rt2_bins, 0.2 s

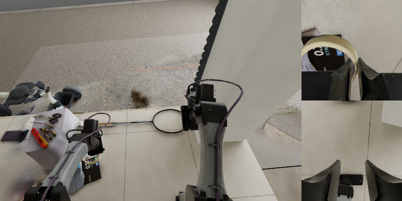R 276 -252 301, 47 1 -88, 0 -100 -1, 42. L 280 204 83, 32 8 -94, 24 -97 0, 10. Camera -42 -57 886, 64 -4 -77, -7 -100 0

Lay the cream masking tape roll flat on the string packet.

0 128 128 128 128 128 128 131 109 135 119 128 129 128 255
